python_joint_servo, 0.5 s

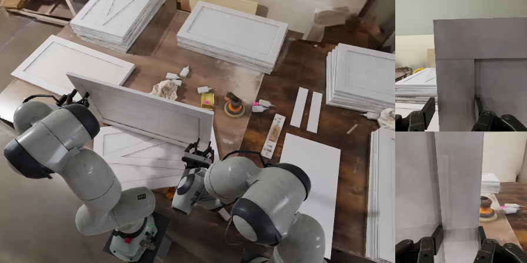R joints 38 26 26 -137 -118 102 156, 433 133 162, 98 5 -19, 5 -100 0, 52. L joints 40 13 31 -139 -113 97 150, 408 738 291, 100 6 -1, 6 -100 -1, 59. Camera -43 -15 1203, 44 17 -88, 36 -93 0
right.servo_j([0.665, 0.446, 0.456, -2.384, -2.066, 1.782, 2.731])
right.gripper.move(0.052)
left.servo_j([0.700, 0.232, 0.544, -2.420, -1.972, 1.688, 2.621])
left.gripper.move(0.059)

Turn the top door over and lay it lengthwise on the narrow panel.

right.servo_j([0.663, 0.442, 0.458, -2.389, -2.064, 1.787, 2.736])
right.gripper.move(0.011)
left.servo_j([0.701, 0.220, 0.540, -2.431, -1.962, 1.703, 2.619])
left.gripper.move(0.076)
